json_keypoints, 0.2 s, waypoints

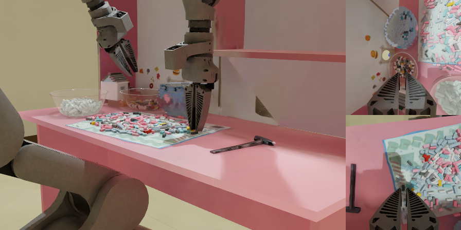R 493 -226 25, -2 1 -100, 10 99 1, 15. L 581 169 137, 50 -3 -86, -86 -12 -50, 19. Camera -276 -986 258, 66 73 -19, 74 -67 0
{"right": {"points": [495.4, -227.2, 144.5, 491.7, -243.3, 24.4, 495.3, -208.7, 24.7]}, "left": {"points": [520.5, 171.9, 240.7, 564.3, 166.5, 127.4, 597.5, 171.1, 146.6]}}

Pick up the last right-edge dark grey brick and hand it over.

{"right": {"points": [496.0, -228.8, 136.6, 493.7, -245.0, 16.5, 497.3, -210.8, 16.7]}, "left": {"points": [520.3, 171.0, 240.9, 563.9, 166.1, 127.5, 597.4, 170.8, 146.8]}}
